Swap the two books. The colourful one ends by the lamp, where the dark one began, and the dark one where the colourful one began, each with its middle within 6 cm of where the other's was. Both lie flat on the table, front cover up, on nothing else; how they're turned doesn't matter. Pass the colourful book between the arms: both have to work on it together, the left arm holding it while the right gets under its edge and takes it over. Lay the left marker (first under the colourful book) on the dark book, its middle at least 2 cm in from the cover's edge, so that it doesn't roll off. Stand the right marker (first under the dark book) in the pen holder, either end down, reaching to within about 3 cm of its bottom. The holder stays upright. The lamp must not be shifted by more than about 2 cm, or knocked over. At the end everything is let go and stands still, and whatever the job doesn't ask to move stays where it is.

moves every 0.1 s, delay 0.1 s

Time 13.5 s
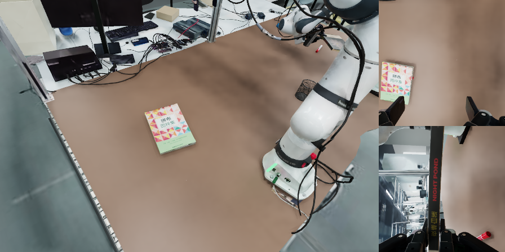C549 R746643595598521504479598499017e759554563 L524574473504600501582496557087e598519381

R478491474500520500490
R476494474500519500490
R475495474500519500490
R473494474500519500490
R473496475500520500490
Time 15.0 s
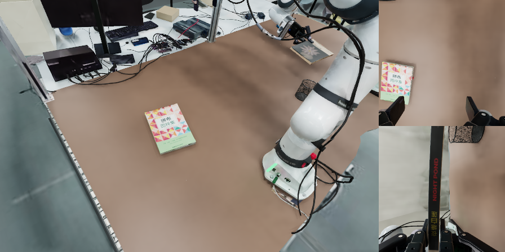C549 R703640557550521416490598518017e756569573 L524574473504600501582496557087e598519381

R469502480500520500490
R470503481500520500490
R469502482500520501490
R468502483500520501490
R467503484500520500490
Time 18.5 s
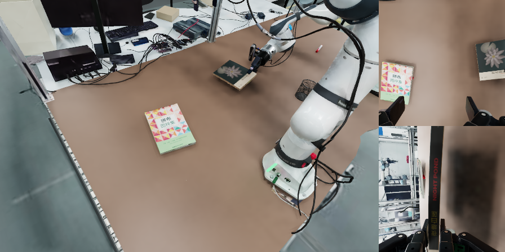C549 R606673513437530429520595523017e741581548 L524574473504600501582496557087e598519381

R498506504504501497506
R498503504504501496512
R500504503504501496505
R500504504504501496512
R499504504505501496507
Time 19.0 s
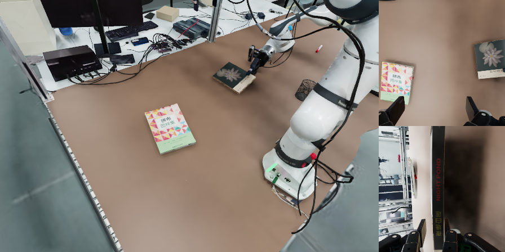C549 R605675513439537430525593527030e740582546 L524574473504600501582496557087e598519381

R499504503505500496511
R498504502504501497506
R499506504504501497500
R500508505504501496500
R504505510504501497500
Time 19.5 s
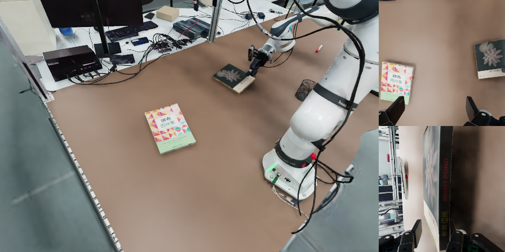C549 R606678513442546433531589534043e740580543 L524574473504600501582496557087e598519381

R507502514504501498500
R511500517504501497500
R512498517503501497500
R512495515503501497500
R511492516503501497500
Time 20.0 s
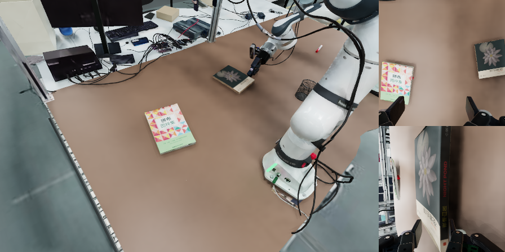C549 R609678518443551435534586538043e741576544 L524574473504600501582496557087e598519381

R511482516504500497500
R511474514503500498500
R511469513503501498500
R512470515503501497500
R508485510502501498500
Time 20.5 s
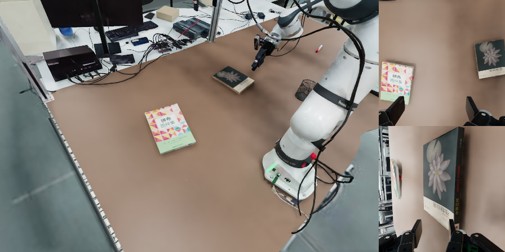C549 R615664525445556438537583542043e746564544 L524574473504600501582496557087e598519381

R503498505
R501507503
R499503504
R498498505
R499499504
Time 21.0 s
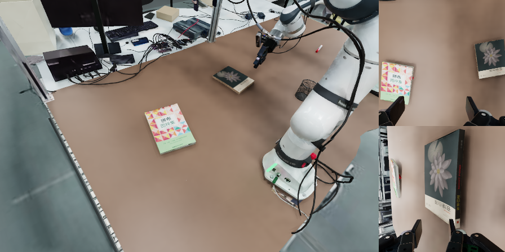C549 R616664525446557438538582543043e747561544 L524574473504600501582496557087e598519381

R500500502
hold
hold
R512494508505497499500
R522487515510495498500
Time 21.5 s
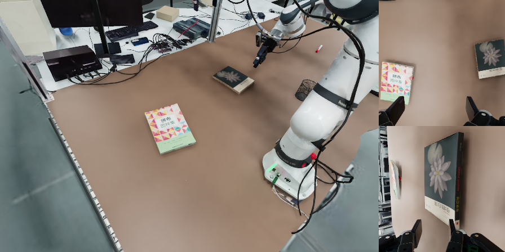C549 R617664527446558439537581545043e749558544 L524574473504600501582496557087e598519381

R529481518511494498500
R528483515511493498500
R528489515511493497500
R527488516510493497500
R528486516510493498500
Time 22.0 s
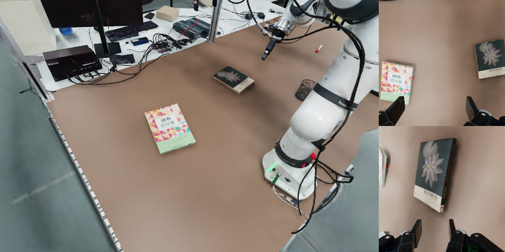C549 R630655535454571446534570563043e756547542 L524574473504600501582496557087e598519381

R528487517510493497500
R528490517510493497500
R528490517510493497500
R530493518510493497500
R531493518510493497500
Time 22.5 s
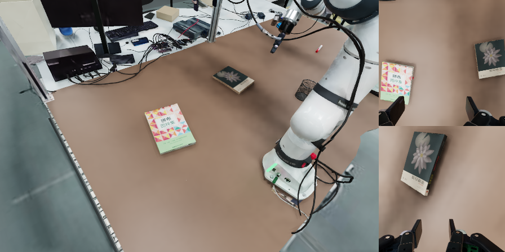C549 R644649544464581454527556579043e765537540 L524574473504600501582496557087e598519381

R530496518509493497500
R530497518509493496500
R530499519509493496500
R529499519509493496500
R530501518509493496500
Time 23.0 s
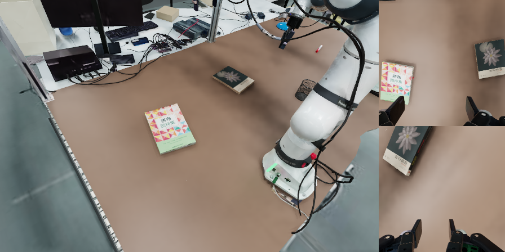C549 R661647554475591466517539590043e775529539 L524574473504600501582496557087e598519381

R530503519509492496500
R530502519508492497500
R530502519508492496500
R530501519508493496500 L498513496494496503500
R529501519508493496500 L497526491487493506500
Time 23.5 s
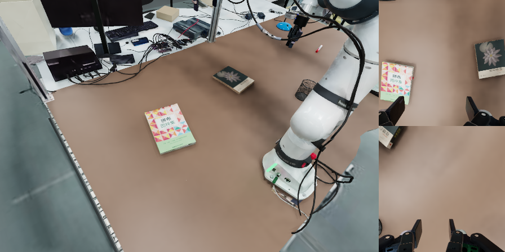C549 R677648564486596477506524597043e782525539 L524575472503600498580499559087e598519382

R529502520508492496500 L498534492485492508495
R529502520508492496500 L497531492486492509495
R529502519507492495500 L495529489487494509493
R530501520507492496500 L495530490487495510500
R530501520507492495500 L496532492487496510494
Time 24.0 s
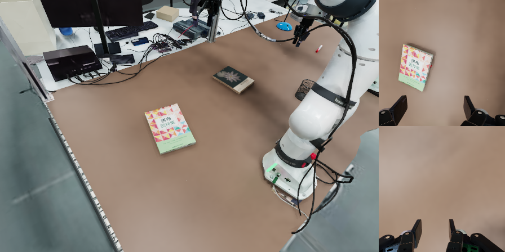C549 R692649574496599488492511599043e789522539 L522593467489595471570528566079e597521387

R530501520507492496500 L496531491488497511500
R529501519506492495500 L496530490489498511495
R529502520506492495500 L495530490489499511500
R529502520506492495500 L495530491490500511495
R529502519506492495500 L495531492490501512500
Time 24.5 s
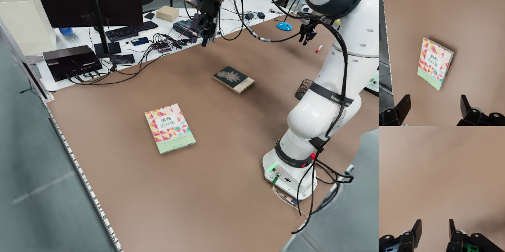C549 R708650583506600499477502597043e795520539 L520609461473583451560554559073e596523393

R530502520506492495500 L496531491492502512494
R529503521506492495500 L497530491492503511500
R528504520505492496500 L495530491493504510494
R528505520505491496500 L495531491493505511500
R529505520505491495500 L496531492494506511495
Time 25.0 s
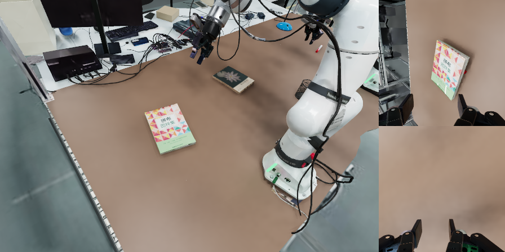C549 R724653593514599510462496592043e800518539 L518625457454567442550574546065e596526399

R528505520505492495500 L496531491495507510500
R527506520504492495500 L495530491496508509500
R528507520504491495500 L494531490496508508500
R528507520504491495500 L496531491497509507500
R528507519504491495500 L496531493497510507500
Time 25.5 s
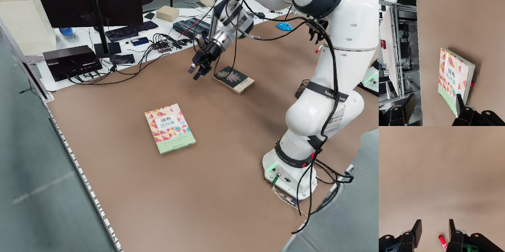C549 R739656602521596520446495584043e803518541 L516642452436554445543584533061e595529403

R528507520504492495500 L496531492498510506500
R528508520504492495500 L496531491498510505500
R527508520503491495500 L495531492499511504500
R527509519503491495500 L495531492500512503500
R525508518503492495500 L496529493500510502500
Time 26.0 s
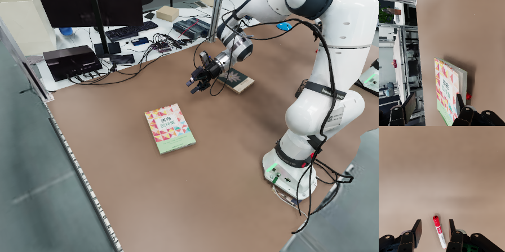C549 R754661612527592529433496574043e805518542 L514658448422546457541589521061e594532408

R521508516502493496500 L496524493500507501500
R515506514502494497500 L496518497500506501500
R508503509501497499500 L498510498501504500500
R507502506501498499500 L498509498
R508502507501497498500 L497509500
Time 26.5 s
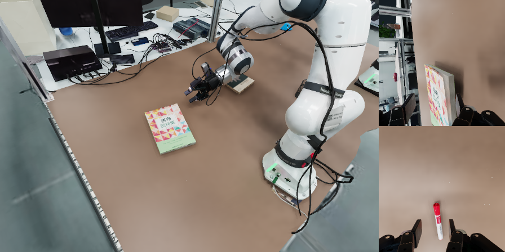C549 R761663616528590533427498568043e806518544 L513666445418545464542589518061e592535411

R510503508501497498500 L496511499
R507503507501498499500 L497510499
R505502507501498499500 L498507500
R506502506 L498507500
R506502506501498499500 L497508499
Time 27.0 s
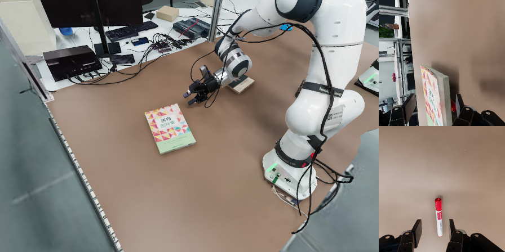C549 R765664619529589535424500565043e806518544 L511670445418545464542589518061e591537413

R506502506 L497508499
R503502505 L498504500
R501501504
R499500503
R499500503
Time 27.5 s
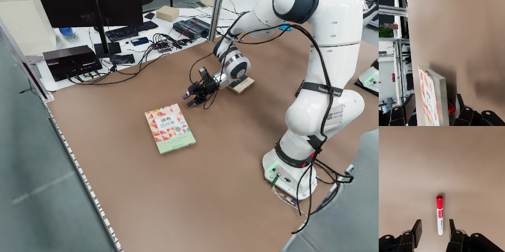C549 R767665620529589536423500564043e806518545 L511672445418545464542589518061e590538414

R500500502
R500500502
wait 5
L499502498
L497504497
L497504497
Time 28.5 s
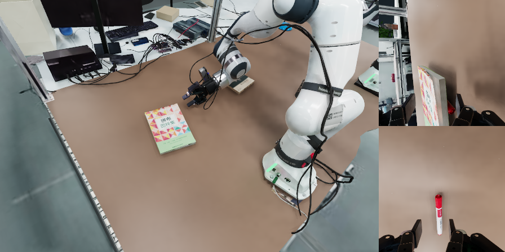C549 R767665620529589536423500564043e806518545 L510673444418546464542589518061e589538414

L496505497
L496504497
L496504497
L497505498
L497505498
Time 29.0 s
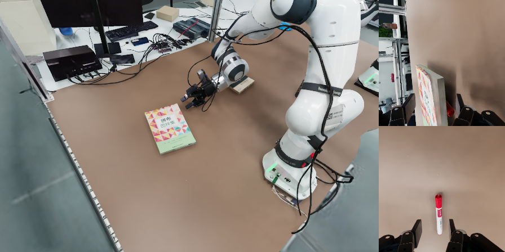C549 R767665620529588536423500564043e806518545 L508675442419546464542589518061e588539414

L497504498
L497505499
L498505500
L499508500
L499508500
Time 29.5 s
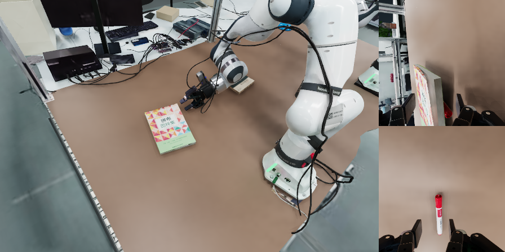C549 R767665620529588536423500564043e806518545 L508677441419546464542589518061e587540415

L499507501
L499507501
L499507501
L500500500
L500500500
